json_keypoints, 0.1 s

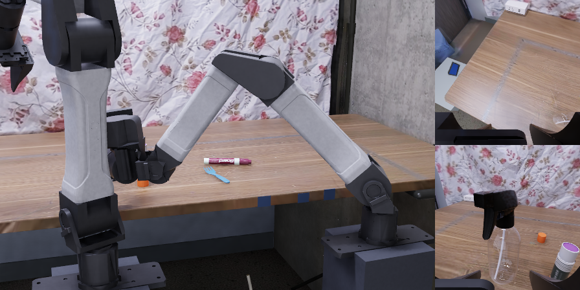R 365 203 64, 98 17 -6, 17 -98 5, 74. L 345 392 256, 64 27 -72, 37 -93 -2, 61. Camera -797 310 430, 92 -29 -26, -30 -95 0
{"right": {"points": [247.1, 182.7, 71.6, 357.2, 248.9, 61.9, 373.1, 156.3, 66.4]}, "left": {"points": [268.8, 359.4, 342.7, 360.1, 354.6, 255.2, 330.1, 429.5, 256.9]}}

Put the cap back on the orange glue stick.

{"right": {"points": [212.4, 158.4, 97.6, 317.6, 226.6, 67.9, 338.4, 136.3, 82.5]}, "left": {"points": [270.9, 362.3, 338.2, 365.4, 360.0, 253.9, 332.5, 433.8, 253.8]}}
